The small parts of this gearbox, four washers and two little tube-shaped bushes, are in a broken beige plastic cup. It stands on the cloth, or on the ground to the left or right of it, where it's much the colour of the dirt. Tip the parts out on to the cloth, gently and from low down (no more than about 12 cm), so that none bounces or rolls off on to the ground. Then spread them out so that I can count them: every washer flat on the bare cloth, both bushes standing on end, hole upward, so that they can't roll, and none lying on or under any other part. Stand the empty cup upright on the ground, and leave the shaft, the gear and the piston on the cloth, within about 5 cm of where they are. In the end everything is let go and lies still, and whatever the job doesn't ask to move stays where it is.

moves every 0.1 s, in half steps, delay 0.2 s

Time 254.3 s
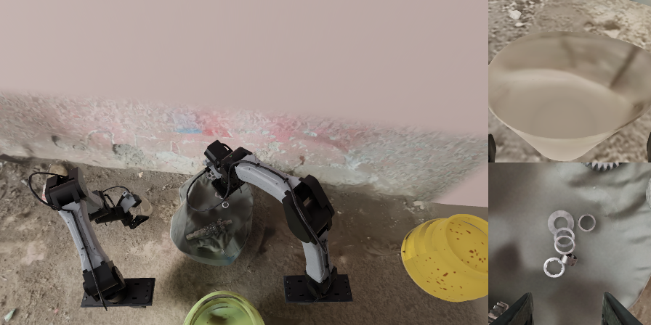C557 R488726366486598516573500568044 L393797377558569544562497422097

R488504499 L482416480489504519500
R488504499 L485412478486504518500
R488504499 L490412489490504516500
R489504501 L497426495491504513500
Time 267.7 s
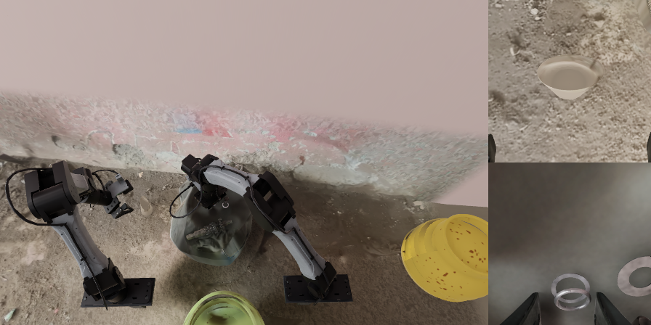C557 R476747361502600498572500570035 L387770374540587529561499421097

R534452515491536495495
R547468515488546493495
R552480517485548492500
R549488514485546492500
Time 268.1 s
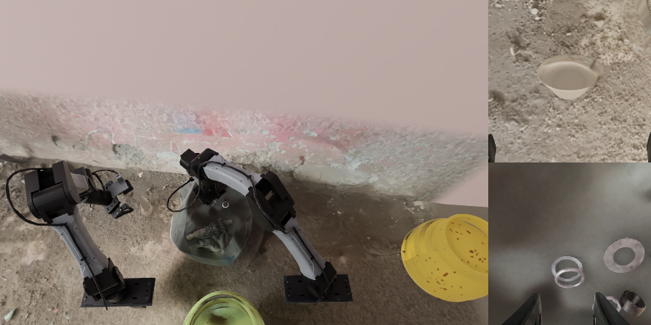C557 R477740363503600496580500560031 L387770374540587529561499421097

R537492509486538493500
R525492501489526496500
R521490501492522497500
R520490504492522497500
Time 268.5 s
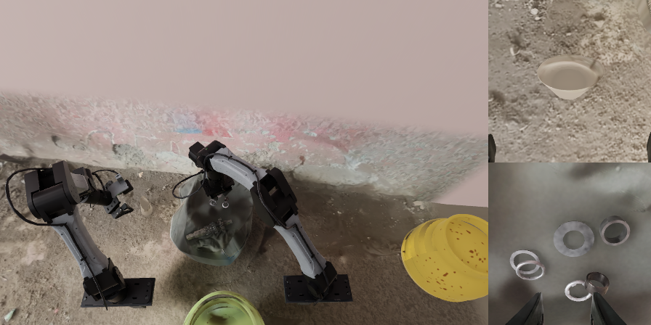C557 R483740366505599491590500544031 L387770374540587529561499421097

R524490508492524497500
R526490512492524497500
R527492509492524497500
R520492506493518499500
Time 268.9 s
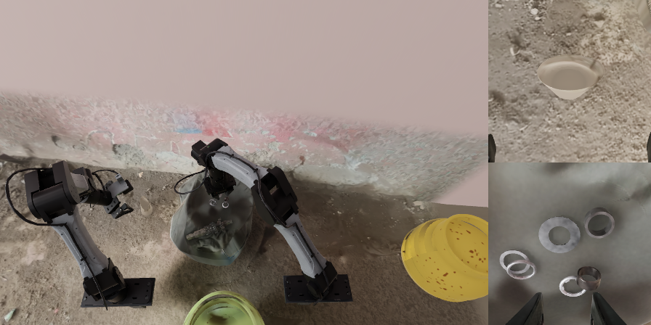C557 R485739366505599488594499535031 L387770374540587529561499421097

R514492502495512498500
R509492500496506500500
R509492500496504500500
R507492501
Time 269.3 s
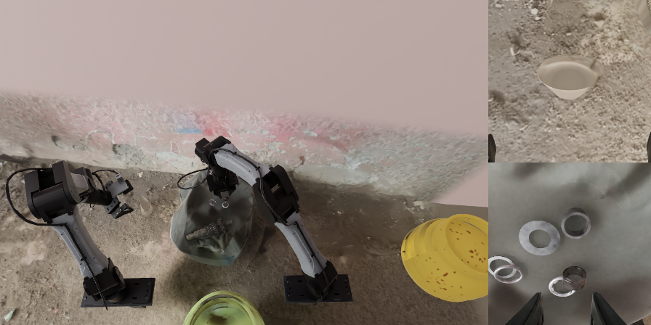C557 R487739367505599486596499529031 L387770374540587529561499421097

R507492501
R507492501
R507496501
R504498498
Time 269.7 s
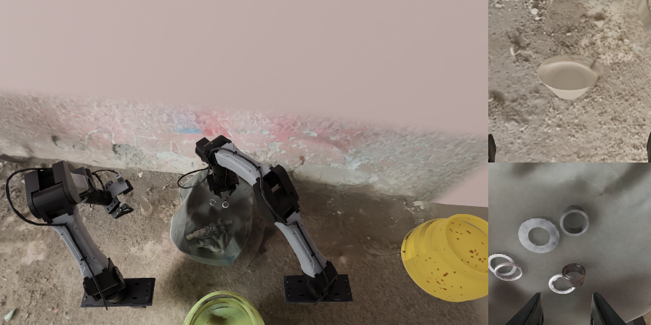C557 R487739367505599485596500528031 L387770374540587529561499421097

hold
hold
hold
hold
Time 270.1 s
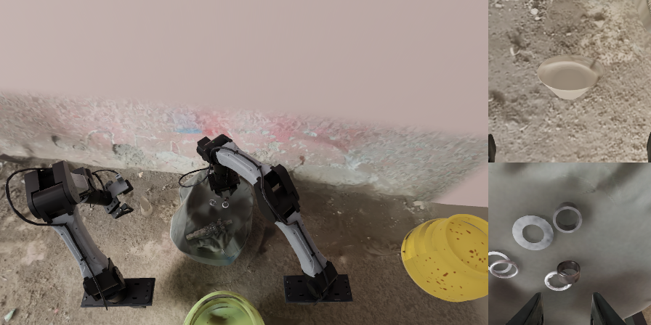C557 R488738367505599484596500527031 L387770374540587529561499421097

R499516503500496500500
R501532502500494500500
R501540502500494500500
R501546502500494500500
R501544502
R499540503
R499530503
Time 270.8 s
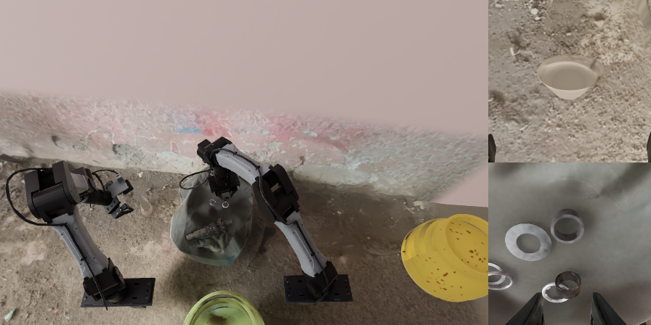C557 R488743367505598484596499528031 L387770374540587529561499421097

R499522503
R501516502
R502514499
R504512498500496500495
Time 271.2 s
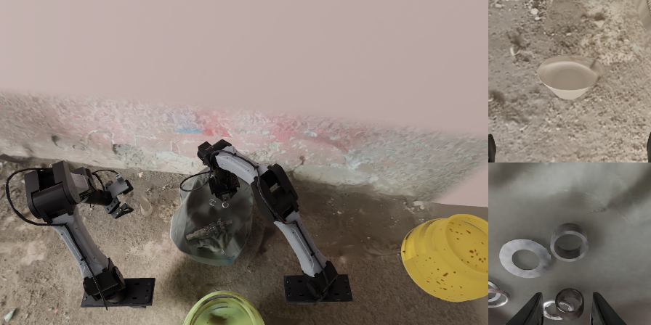C557 R488745367505599484596500528031 L387770374540587529561499421097

R504512498500496500495
R502508499500496500494
R501504502502498499494
R499500503502498499494
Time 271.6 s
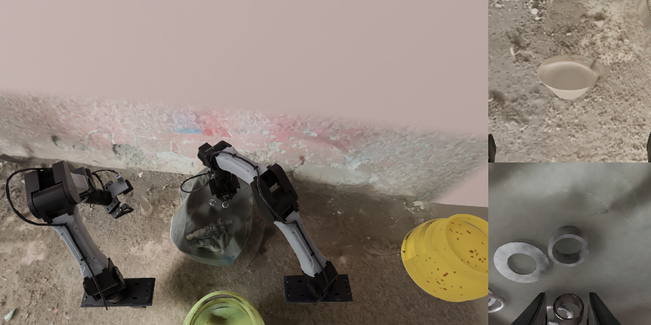C557 R488747367505599484596500529025 L387770374540587529561499421097

R501500502502498499494
R502500499500500500494
R500500500500500500494
R502500499500500500494
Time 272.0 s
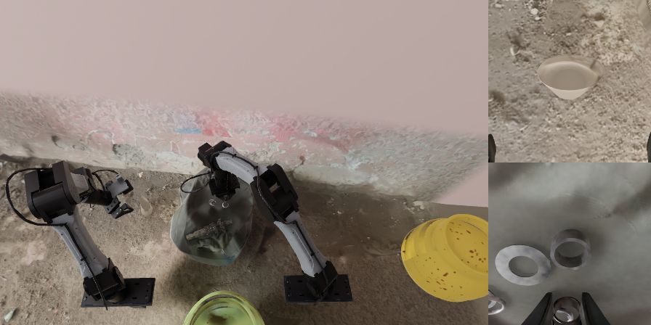C557 R488747367505599484595500530018 L387770374540587529561499421097

R502500499500500500495
R502500499500500500495
R502486499500500500507
R500472500
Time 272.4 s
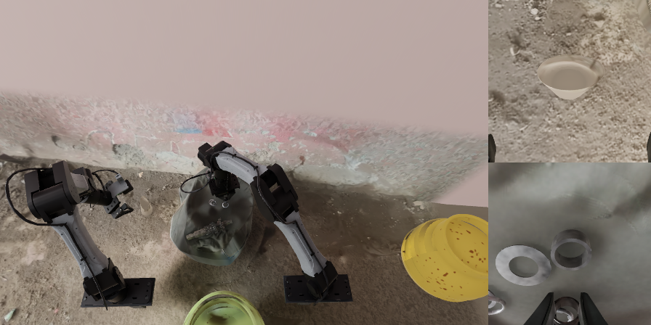C557 R488747367505599484595500530017 L387770374540587529561499421097

R502458499
R500444500
R498450501
R498458501
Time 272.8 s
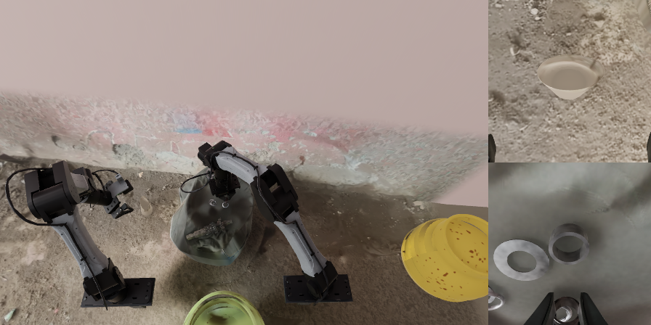C557 R488745367506598483595500530017 L387770374540587529561499421097

R500468500
R498470501
R497470504
R495470504
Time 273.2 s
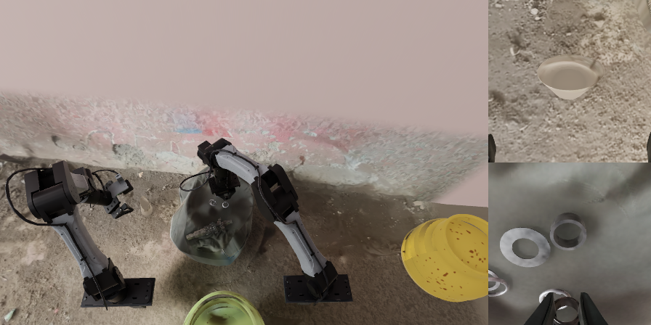C557 R488744366506598483595499530017 L387770374540587529561499421097

R495472504
R497478504
R499482503
R498486501
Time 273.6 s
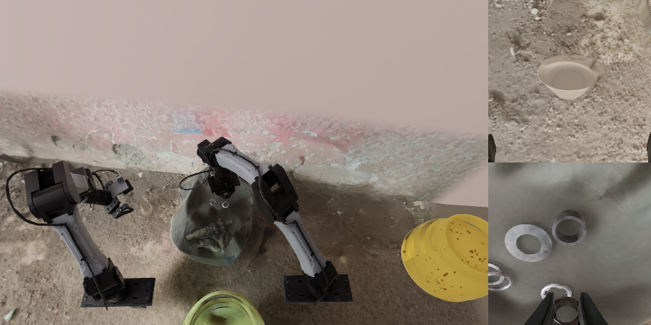C557 R488742367506598483595499530017 L387770374540587529561499421097

R497490504
R499496503
hold
hold
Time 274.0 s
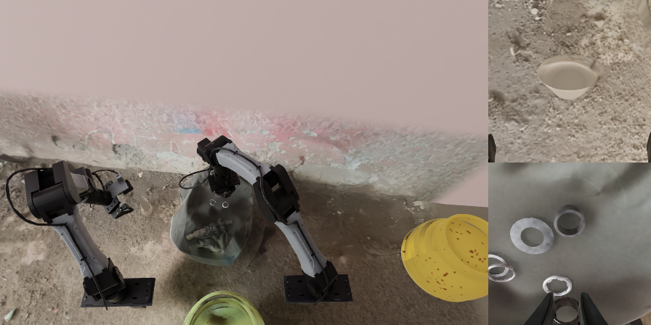C557 R488740367505599484595500530017 L387770374540587529561499421097

hold
R504502505515500504500
R510502506531500509500
R514502511544500514500
R505500529556502520500
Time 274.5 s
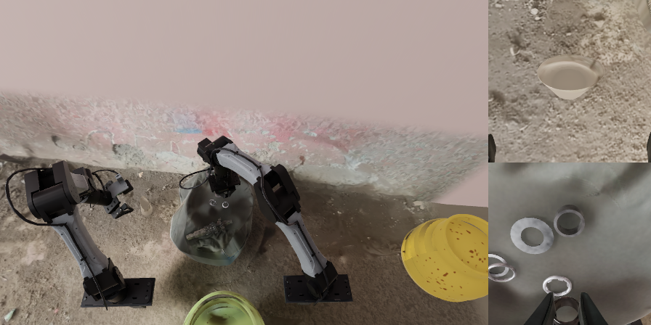C557 R490740365505599487595500530017 L387770374540587529561499421097

R494504543563502521500
R488508545563502521500
R486508544564502523500
R486504544564502523500
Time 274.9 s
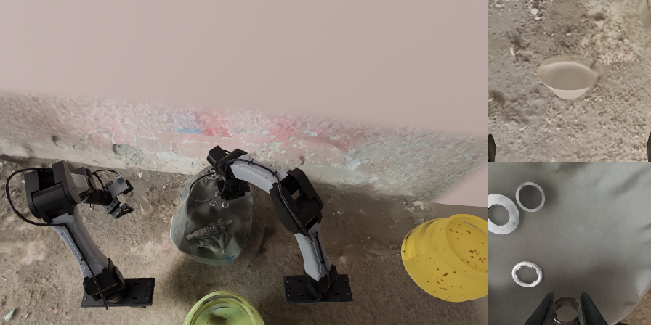C557 R496739365498599510595499531017 L387770374540587529561499421097

R487498546567502523500
R486492549568502525500
R485488547568502525500
R486484549569502524500
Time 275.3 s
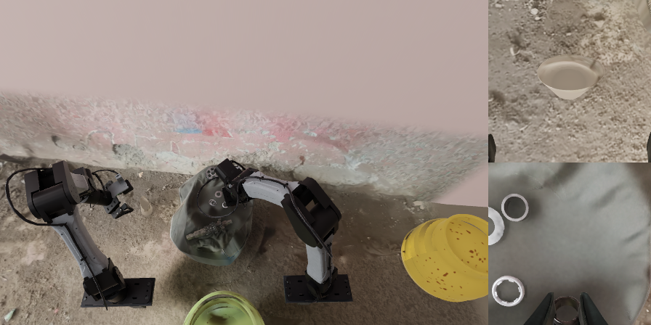C557 R498742366490593535595499531017 L387770374540587529561499421097

R485486547567502523500
R483488544562502523500
R480492541550502521500
R477494535537502518500
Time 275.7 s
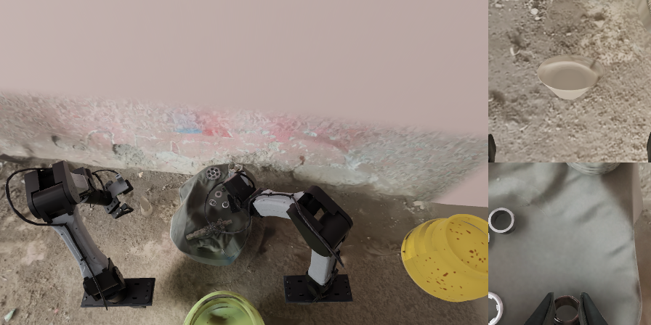C557 R501744369483581556595498531017 L387770374540587529561499421097

R475500532527502514500
R483520519517502507500
R491530509510500502500
R495526503506500499500
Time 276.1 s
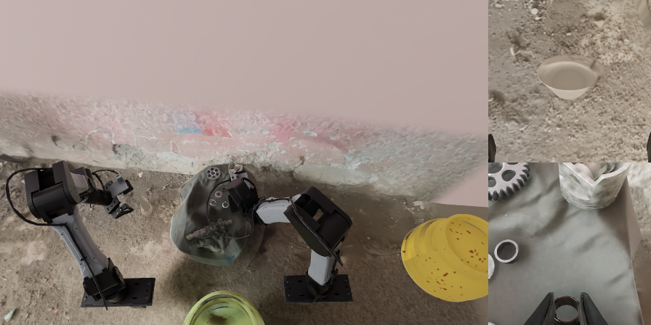C557 R498743373478571567595501531017 L387770374540587529561499421097

R495518503504500500515
R495516503505502502515
R494516501504502500510
R496516500
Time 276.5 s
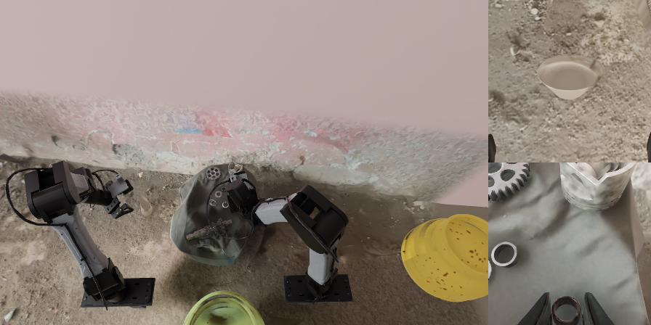C557 R498744373478571567595500531030 L387770374540587529561499421097

R497516499
R500510500
R499482503
R498458501
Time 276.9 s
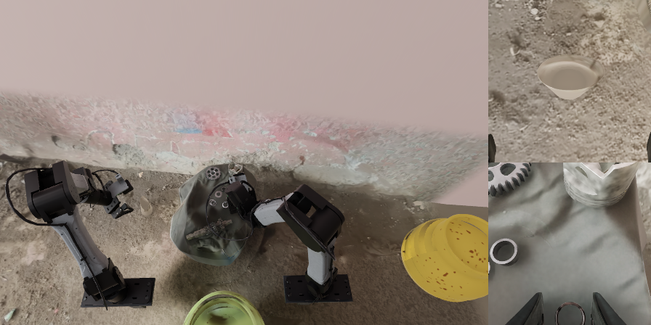C557 R498746373478570568595499531031 L387770374540587529561499421097

R491448495493492495500
R480440494487484491500
R467450491478476486500
R465472482468468480500
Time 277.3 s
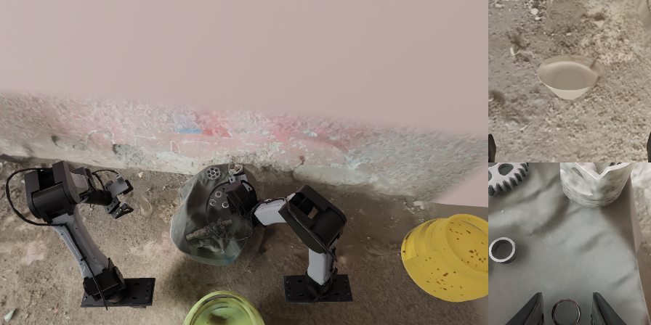C557 R497742373479571567595498532031 L387770374540587529561499421097

R469494468460464472500
R475508461457460470500
R477520458455460466500
R481528451452460465500
